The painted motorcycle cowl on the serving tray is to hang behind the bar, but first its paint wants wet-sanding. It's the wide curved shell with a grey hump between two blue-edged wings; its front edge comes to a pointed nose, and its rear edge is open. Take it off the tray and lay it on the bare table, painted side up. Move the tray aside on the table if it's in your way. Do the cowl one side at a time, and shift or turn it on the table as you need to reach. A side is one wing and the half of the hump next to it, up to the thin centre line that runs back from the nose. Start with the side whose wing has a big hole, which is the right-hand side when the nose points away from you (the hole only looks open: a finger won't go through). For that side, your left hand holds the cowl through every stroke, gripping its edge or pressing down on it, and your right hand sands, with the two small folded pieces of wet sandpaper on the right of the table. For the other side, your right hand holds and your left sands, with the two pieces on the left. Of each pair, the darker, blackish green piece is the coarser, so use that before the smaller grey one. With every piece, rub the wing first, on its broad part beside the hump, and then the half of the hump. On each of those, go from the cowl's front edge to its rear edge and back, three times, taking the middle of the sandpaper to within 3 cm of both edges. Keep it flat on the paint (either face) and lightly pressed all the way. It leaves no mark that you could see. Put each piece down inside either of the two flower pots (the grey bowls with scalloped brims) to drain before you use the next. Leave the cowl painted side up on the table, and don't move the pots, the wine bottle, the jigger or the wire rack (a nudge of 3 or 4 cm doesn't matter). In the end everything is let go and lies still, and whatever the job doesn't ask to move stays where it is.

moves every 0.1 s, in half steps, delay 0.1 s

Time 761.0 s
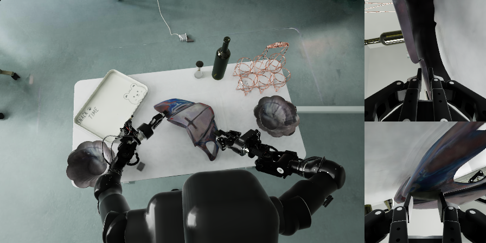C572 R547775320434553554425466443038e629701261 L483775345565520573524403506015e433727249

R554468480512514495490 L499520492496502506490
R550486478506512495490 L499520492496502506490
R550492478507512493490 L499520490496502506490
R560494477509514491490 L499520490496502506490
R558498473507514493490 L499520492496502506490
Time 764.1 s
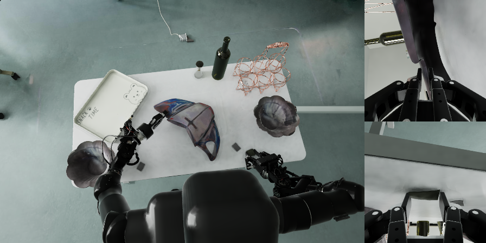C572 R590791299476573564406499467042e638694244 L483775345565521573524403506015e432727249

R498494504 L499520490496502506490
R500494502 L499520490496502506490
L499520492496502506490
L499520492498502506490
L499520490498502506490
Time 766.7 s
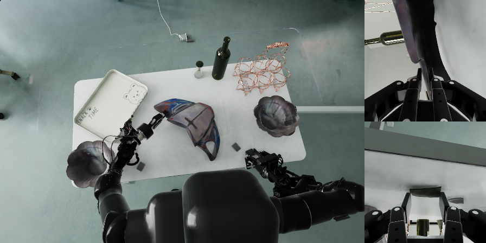C572 R590790299476573564406498467042e638694244 L483775345565520573524403506015e433727249

L499520490496502506490
L499520492496502506490
L499520492496502506490
R500500500500500500493 L499520490496502506490
R500500500500500500493 L499520490496502506490
R500500500500500500495 L499520492496502506490
L499520492496502506490
L499520490496502506490
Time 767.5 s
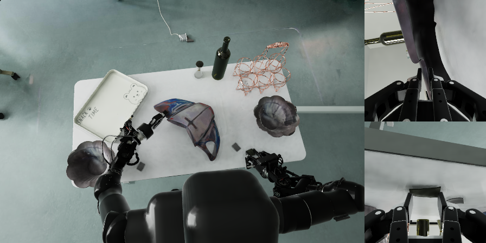C572 R590790300476573564406498467038e638694244 L483775345565520573524403506015e433727249

L499520490496502506490
R500500500500500500462 L499520492496502506490
R500500500500500500462 L499520492498502506490
R500500500500500500463 L499520490498502506490
L499520490496502506490
L499520492495502508490
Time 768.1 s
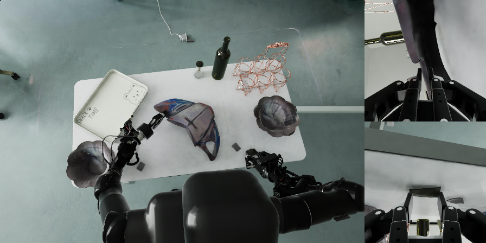C572 R590790300476573564406498467038e638694244 L483775345565520573523403506015e433727249

L499520492495502508490
L499520490496502506490
L499520490498500506490
L499520492498500506490
L499520490496502506490
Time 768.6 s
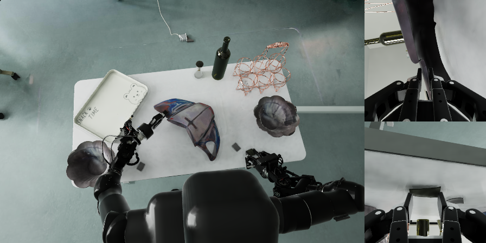C572 R590790300476573564406498467038e638694244 L483775345565521574524403506015e432727249

L499520490496502506490
L499520492496502506490
L499520492496502506490
L499520490496502506490
L499520490496502506490
L499520492496502506490
L499520492496502506490
L499520490496502506490
R500494500 L499520490496502506490
R500486500 L499520492496502506490
R500470502 L499520492496502506490
R502458504 L499520490496502506490
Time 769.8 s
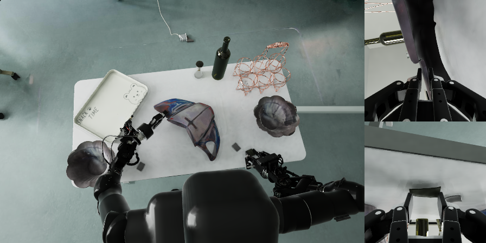C572 R589788299475573564406498466038e638693243 L483775345564521574524403506015e432727249

R491448511504498504490 L499520490496502506490
R481446516507496509490 L499520492496502506490
R462446527513492517490 L499520492496502506490
R445448536516488523490 L499520490496502506490
R441454537516488523490 L499520490496502506490
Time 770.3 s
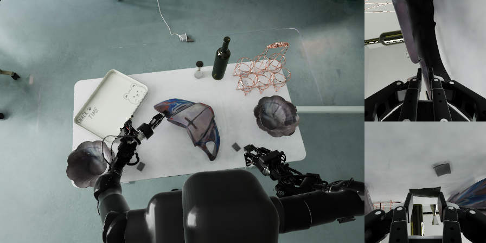C572 R582776303466566567408491462038e640687243 L483775345565521574524403506015e432727249

R443462535514488523490 L499520492496502506490
R454472528508492519490 L499520492496502506490
R453482530505492514490 L499520490496502506490
R441486533501488514490e491528511 L499520490496502506490
R445488534501488512490e491528513 L499520492496502506490
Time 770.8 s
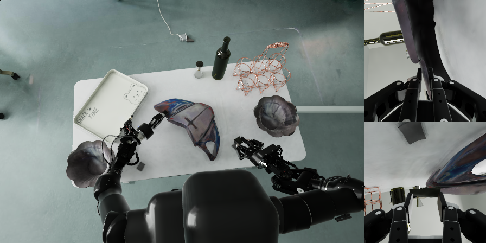C572 R569768311449554567415479452038e638690246 L483775345565521573524403506015e432727249

R445496532497488512490 L499520492496502506490
R439504533491486509490 L499520490496502506490
R435500539493486509490 L499520490496502506490
R460496525498492506490 L499520492496502506490
R471508516498494504490 L499520492496502506490
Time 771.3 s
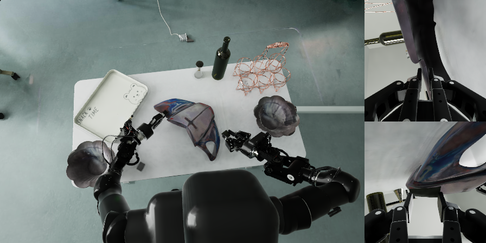C572 R555768318437552558423469444038e635697252 L483775345565521573524403506015e432727249

R471520512498494504490 L499520490496502506490
R469520511498494504490 L499520490496502506490
R473518508 L499520492496502504490
R479514508498498502490 L499520492
R486510505 L499520492498502506490
